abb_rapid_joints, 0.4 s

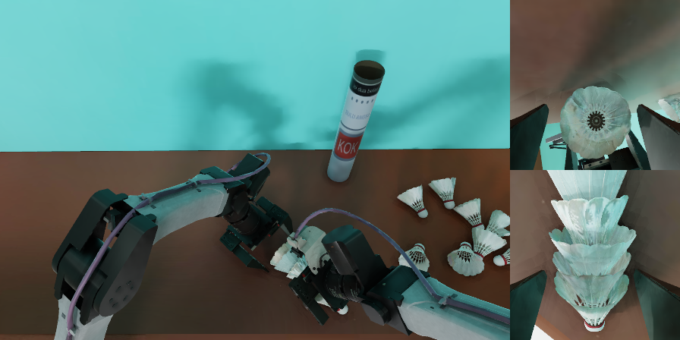R joints 37 81 33 -8 -6 -9, 231 -124 29, 39 41 -82, 74 -68 1, 87. L joints -36 128 92 -42 23 -81, 312 -36 28, -8 -43 -90, 69 -67 27, 87. Camera -7 -2 770, 59 2 -81, 1 -100 -1
T_ROB_R: MoveAbsJ [36.5,81.4,33.1,-7.7,-5.7,-9.1], vmax, fine, tool0;
T_ROB_R: g_MoveTo 87.0;
T_ROB_L: MoveAbsJ [-35.6,128.3,91.8,-41.5,23.5,-80.8], vmax, fine, tool0;
T_ROB_L: g_MoveTo 87.0;

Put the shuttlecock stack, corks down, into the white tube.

T_ROB_R: MoveAbsJ [36.4,81.8,31.5,-7.8,-5.1,-8.4], vmax, fine, tool0;
T_ROB_L: MoveAbsJ [-35.6,128.9,93.3,-42.1,24.2,-80.4], vmax, fine, tool0;
